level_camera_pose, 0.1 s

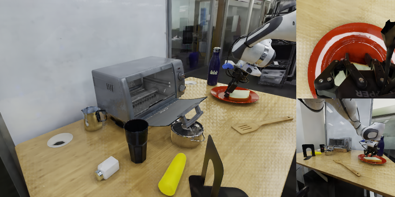R 460 395 918, -34 93 15, 43 1 90, 50. Camera 411, -1 41 91, 100 3 0
R615599479466593515543501590050

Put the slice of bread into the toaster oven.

R623597474466593516543501590050
